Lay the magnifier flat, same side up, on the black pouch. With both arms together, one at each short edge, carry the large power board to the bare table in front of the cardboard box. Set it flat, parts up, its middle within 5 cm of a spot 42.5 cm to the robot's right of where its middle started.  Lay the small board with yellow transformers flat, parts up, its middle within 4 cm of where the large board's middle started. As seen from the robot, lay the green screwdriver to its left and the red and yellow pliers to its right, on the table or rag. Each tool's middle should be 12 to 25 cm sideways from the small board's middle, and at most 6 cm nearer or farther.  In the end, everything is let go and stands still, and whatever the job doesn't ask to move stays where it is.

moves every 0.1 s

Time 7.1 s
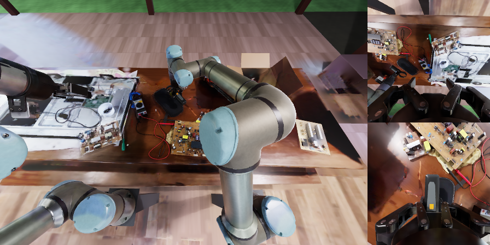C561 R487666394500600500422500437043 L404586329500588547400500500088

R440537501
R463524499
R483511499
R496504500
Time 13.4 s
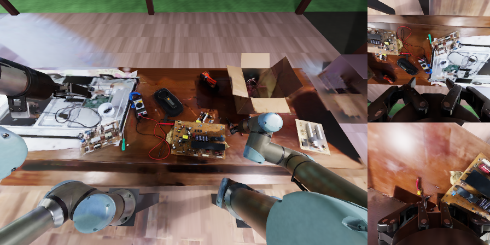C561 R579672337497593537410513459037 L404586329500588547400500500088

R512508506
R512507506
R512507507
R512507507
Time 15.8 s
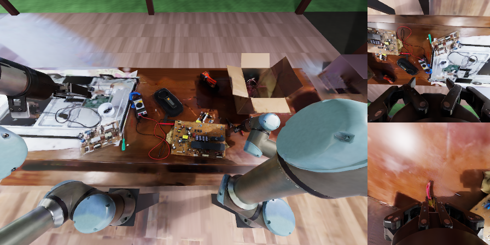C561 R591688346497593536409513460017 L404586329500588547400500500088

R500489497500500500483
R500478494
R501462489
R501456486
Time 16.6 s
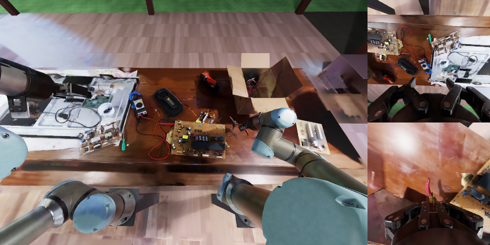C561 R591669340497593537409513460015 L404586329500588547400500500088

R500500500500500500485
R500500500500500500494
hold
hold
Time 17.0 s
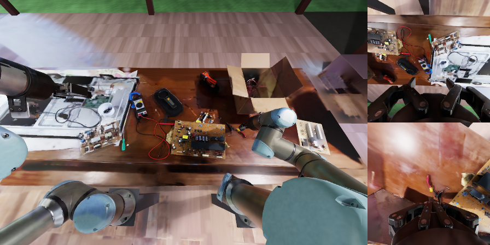C561 R591669340497593537409513460000 L404586329500588547400500500088

hold
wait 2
R501504500497498499537
R501509500495496498537
R502513500492493497537
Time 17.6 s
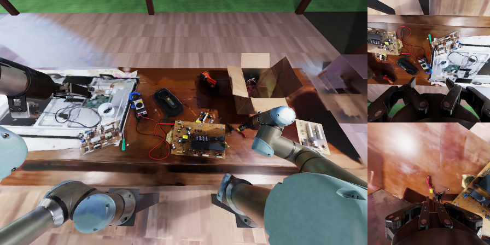C561 R591671340498594533411513457019 L404586329500588547400500500087

R502515500492493497524
R502515500491492497512
R502515500491492497500
R502515500491492496500
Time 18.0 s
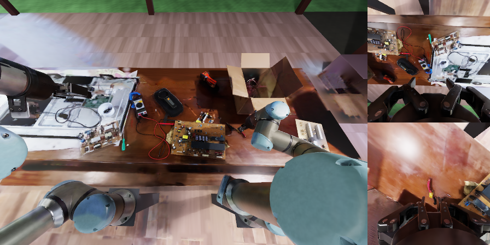C561 R592676340499597522416511447037 L404586329500588547400500500087

R502515500492493496500
R501516500493494497500
R501515500494494498500
R501515501495496499500
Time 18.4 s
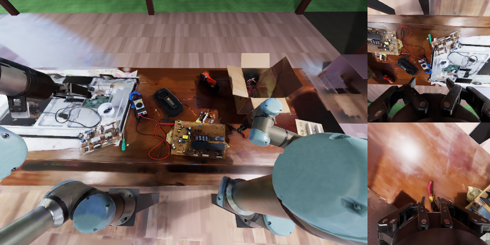C561 R592682340501599514421509440037 L404586329500588547400500500087

R501515501497498499500
R500515502
R500514502
R500512501
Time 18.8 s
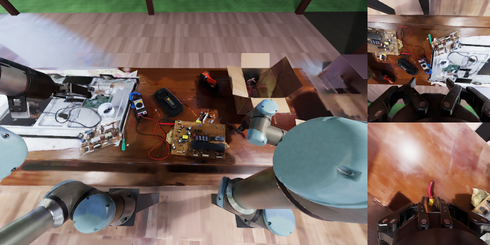C561 R593686340502599512421509439037 L404586329500588547400500500087

R500510501
R500506500
R500504500
R500502500500500500463
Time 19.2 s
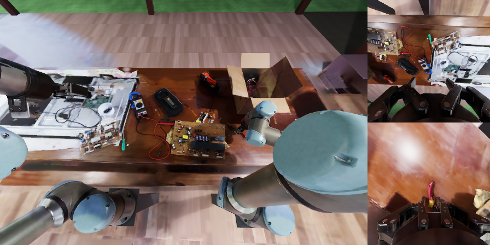C561 R593689340502599512421509439037 L404586329500588547400500500087

R500501500500500500463
R500500500500500500463
R500500500500500500479
R500500500500500500483
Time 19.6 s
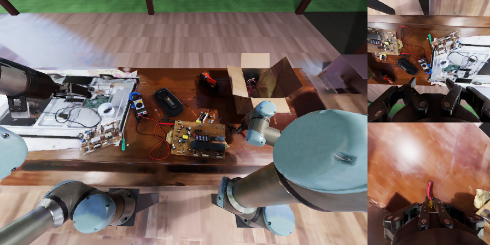C561 R593689341502599512421509439017 L404586329500588547400500500087

R500499500500500500483
R500489497500500500483
R499479495
R500463492
R500456491
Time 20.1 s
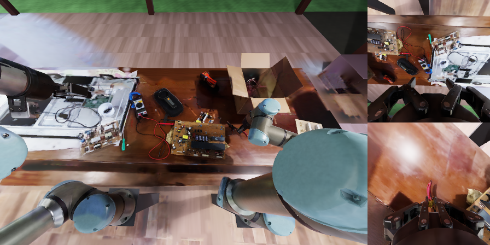C561 R592681338501599512421508439017 L404586329500588547400500500087

R501458492
R501468494
R501484497
R501492499
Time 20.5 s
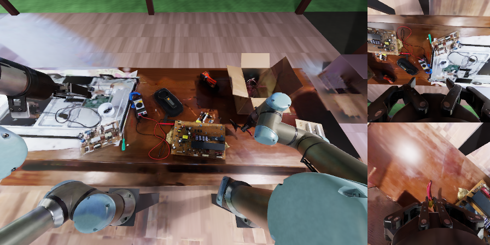C561 R592671336502599512421509439017 L404586329500588547400500500087

hold
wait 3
R499500500500495500490
R498500498500491500490
R495501495500485500490
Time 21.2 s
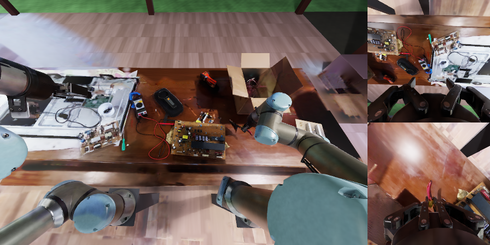C561 R592670336501599512426509433017 L404586329500588547400500500087

R494501492500482500490
R493501491500479500490
R494501491500478500490
R493501491500478500490
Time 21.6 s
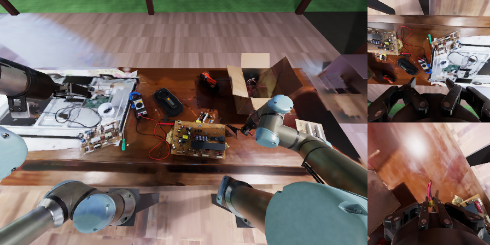C561 R590670333498599512445509417017 L404586329500588547400500500087

R493502491500478500490
R493501491500479500490
R494502491500478500490
R494501491500478500490
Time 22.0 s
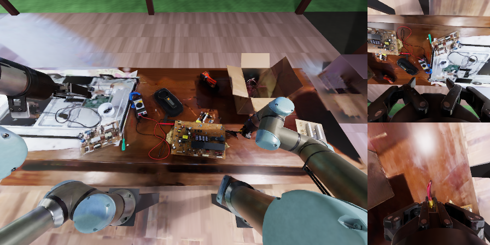C561 R588671330494599511470509405017 L404586329500588547400500500087

R494502491499478500490
R493501492499479500490
R493502492500478500490
R493501492500478500490
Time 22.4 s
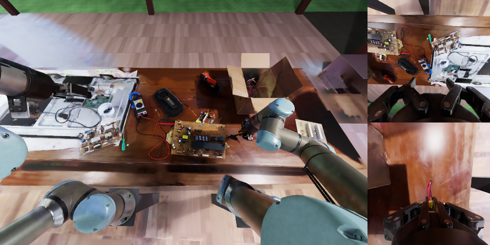C561 R585671327492599509497509400017 L404586329500588547400500500087

R493501491500478500490
R493501491500478500490
R493501492500478500490
R493502491500478500490
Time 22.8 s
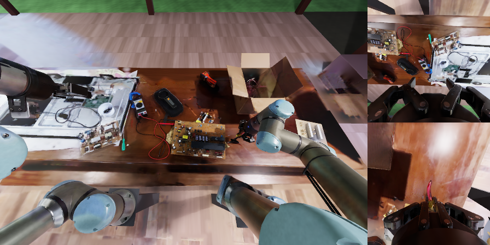C561 R583671324490599507524509403017 L404586329500588547400500500087

R493501491500478500490
R494501491500478500490
R493501491499478500490
R493502491499478500490
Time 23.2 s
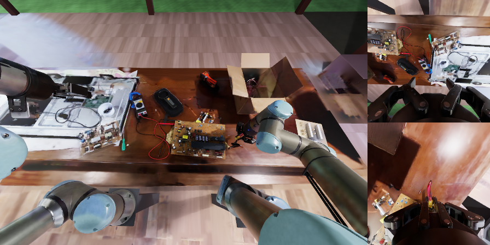C561 R581672321488599503549509413017 L404586329500588547400500500087

R493501491500478500490
R494501491500478500490
R493501491500478500490
R494503491500479500490
